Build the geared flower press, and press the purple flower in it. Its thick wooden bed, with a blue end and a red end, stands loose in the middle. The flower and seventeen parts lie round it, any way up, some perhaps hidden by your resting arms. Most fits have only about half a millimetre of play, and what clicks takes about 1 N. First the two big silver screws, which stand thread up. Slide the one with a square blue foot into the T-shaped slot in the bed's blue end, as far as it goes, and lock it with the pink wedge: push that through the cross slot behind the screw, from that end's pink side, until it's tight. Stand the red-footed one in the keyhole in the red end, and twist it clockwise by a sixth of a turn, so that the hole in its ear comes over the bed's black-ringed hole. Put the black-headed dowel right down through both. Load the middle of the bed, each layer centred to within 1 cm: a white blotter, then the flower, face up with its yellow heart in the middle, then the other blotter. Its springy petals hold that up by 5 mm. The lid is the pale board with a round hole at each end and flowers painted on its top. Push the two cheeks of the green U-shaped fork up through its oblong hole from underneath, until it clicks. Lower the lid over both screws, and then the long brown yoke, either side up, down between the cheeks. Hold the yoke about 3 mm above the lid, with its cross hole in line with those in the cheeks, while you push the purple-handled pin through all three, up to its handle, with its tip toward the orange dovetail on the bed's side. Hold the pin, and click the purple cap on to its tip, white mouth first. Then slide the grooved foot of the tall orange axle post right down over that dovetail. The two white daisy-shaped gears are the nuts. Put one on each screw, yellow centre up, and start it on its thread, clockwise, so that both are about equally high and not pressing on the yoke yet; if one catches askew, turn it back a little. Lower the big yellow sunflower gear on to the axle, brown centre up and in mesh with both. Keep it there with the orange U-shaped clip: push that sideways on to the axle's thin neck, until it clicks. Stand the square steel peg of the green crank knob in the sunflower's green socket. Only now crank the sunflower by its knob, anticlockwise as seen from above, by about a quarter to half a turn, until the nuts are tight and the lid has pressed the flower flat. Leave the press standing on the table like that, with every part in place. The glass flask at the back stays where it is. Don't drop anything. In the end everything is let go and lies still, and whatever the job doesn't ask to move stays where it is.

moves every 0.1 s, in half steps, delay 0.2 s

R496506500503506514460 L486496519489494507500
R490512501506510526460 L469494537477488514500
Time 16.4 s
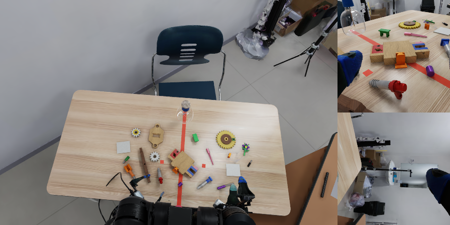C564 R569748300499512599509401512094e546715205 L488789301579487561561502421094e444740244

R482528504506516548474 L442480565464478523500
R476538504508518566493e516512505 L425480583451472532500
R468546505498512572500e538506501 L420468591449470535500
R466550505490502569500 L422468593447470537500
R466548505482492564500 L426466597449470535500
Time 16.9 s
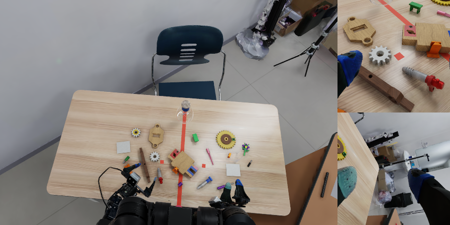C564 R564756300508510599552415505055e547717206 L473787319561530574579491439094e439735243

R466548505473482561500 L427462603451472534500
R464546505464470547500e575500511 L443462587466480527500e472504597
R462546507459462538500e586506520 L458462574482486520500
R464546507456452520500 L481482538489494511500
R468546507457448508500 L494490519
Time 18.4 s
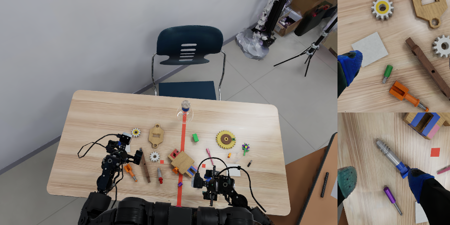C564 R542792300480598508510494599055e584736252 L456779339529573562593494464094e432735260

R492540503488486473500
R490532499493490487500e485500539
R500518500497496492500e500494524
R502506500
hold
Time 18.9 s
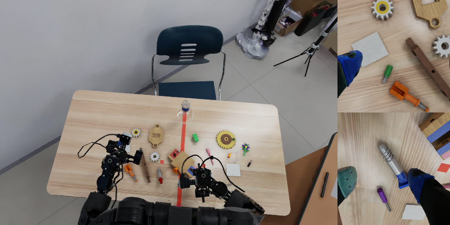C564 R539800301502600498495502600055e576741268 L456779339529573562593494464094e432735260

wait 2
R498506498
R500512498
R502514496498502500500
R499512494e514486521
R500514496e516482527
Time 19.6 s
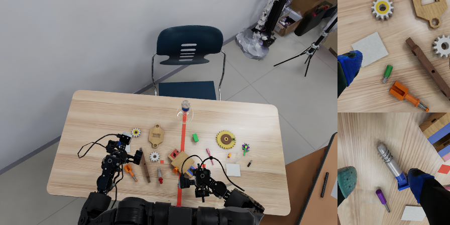C564 R539801302502600498497502600055e577741269 L456779339529573562593494464094e432735260

R508514501
R508516499
R504514500
R502516498498502500500e505490514
R502516496e505490516
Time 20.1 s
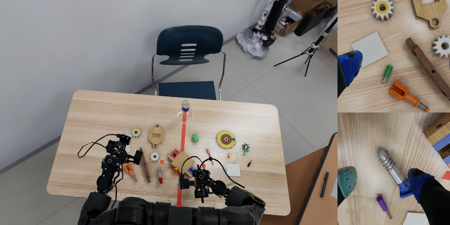C564 R539805301501600498497502600055e578739272 L456779339529573562593494464094e432735260

R504514500
R506514499
R504516498
R504516496
R500516496
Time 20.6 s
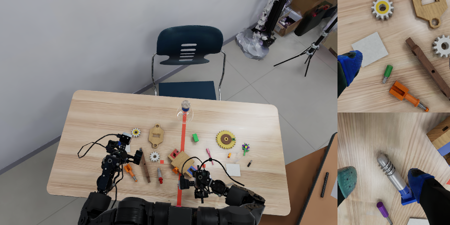C564 R540808301501600498498502600055e578738274 L456779339529573562593494464094e432735260

R500512496
R500512496
R500512498
R500508496500500502460
R500504496500500502460
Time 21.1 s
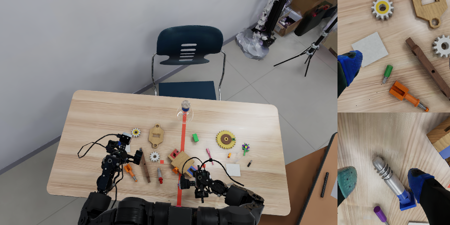C564 R540811302501600498498502600055e577739274 L456779339529573562593494464094e432735260

R499502494498500500460
R499502494498500500479
R500502496498500500484
R500502496500500500484
R502502496500500500484
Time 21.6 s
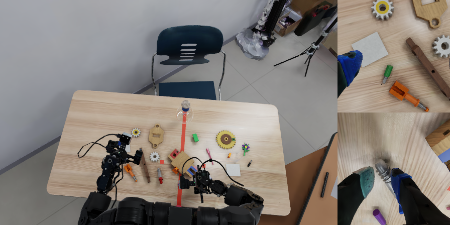C564 R539811302500600499498501600017e577739274 L456779339529573562593494464094e432735260

R499502494
R500502496
R500502496
R500502496
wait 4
L508502499e500502502
L528502500498504500500e503504508
L556500497496508500500e508508517
L582494499496512500500e511512529
L606488495494516499500e515514539
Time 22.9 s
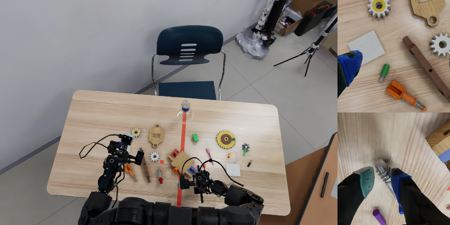C564 R539811302500600499498501600017e577739274 L460780338529575560593494463094e433735262

L620482489494520499500e518514547
L625472483496522500500e519512553
L624468473496524500500e521508554
L619464463498526502500e521504556
L607464456498524502500e521500556
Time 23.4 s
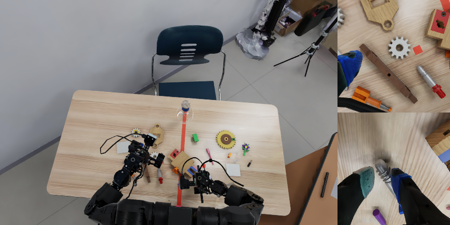C564 R539811302500600499498501600017e577739274 L487777333536580548586491450094e436737272

L590466452498524504500e519496555
L572468453500522504500e516492549
L555474459500520504500e516492541
L537480469500514504500e513492531
L522486480502508502500e508496521
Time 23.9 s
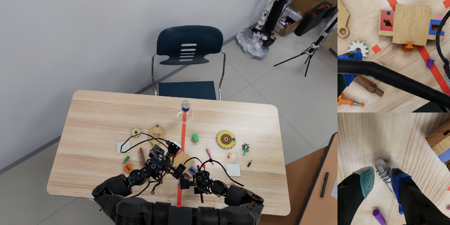C564 R539811302500600499498501600017e577739274 L505771320540583538576493435094e440737283

L513492493e505498510
L506496499
L504498500
hold
hold
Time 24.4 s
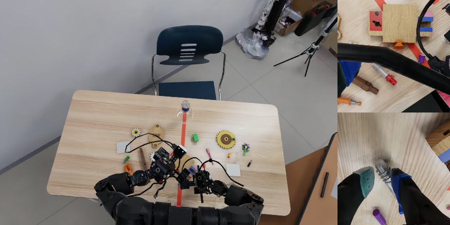C564 R539811302500600499498501600017e577739274 L508769317541583537574494433094e441736286

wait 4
L500520500
L500542502
L498568498
L499578494
L499582492
L497552492
L497522492
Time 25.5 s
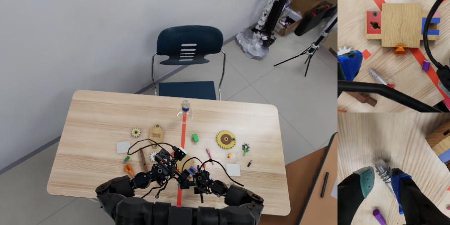C564 R539811302500600499498501600017e577739274 L509783319541582539574495433094e442738283

L500504496
hold
L498504498
L498504498
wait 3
R500502496498500500534 L478498506500496500500
R500502496498500500534 L457494516502492498500
R500500500500500500526 L436492524504488500500
R501498506502500500507 L426490531506486499500
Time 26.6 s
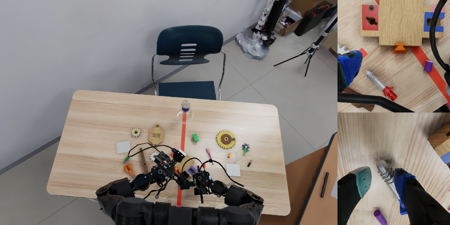C564 R539812301500600498498502600043e577739274 L506785319541583538575493434094e440738280

R501498506 L424490531506486497500
R500498504 L448492521504490500500
R500488504 L448492521504490500500
R502478504 L442490525506488497500
R502472504 L423490533508484499500
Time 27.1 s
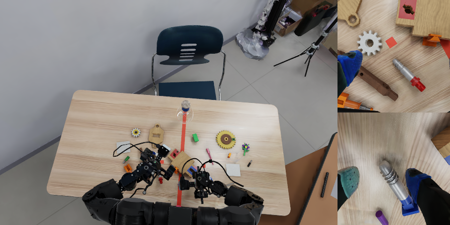C564 R540812301500600497498503600049e577739274 L492783324540581544580493441094e431731276

R501478508 L444494521504488500500
R501478508 L442494521504488502500
R503476506 L436490526506488497500
R501472506 L421490533508484499500
R501480506 L442494521504488502500
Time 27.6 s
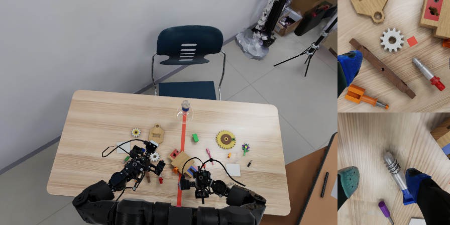C564 R540806300500600496498504600049e579738274 L479781330537577551586493449094e426725272

R501490506 L447492519504490502500
R502496504 L450490523506490497500
R500498504 L442490525506488499500
R500498504 L453492518504490500500
R502498504e505494508 L463492515504492500500
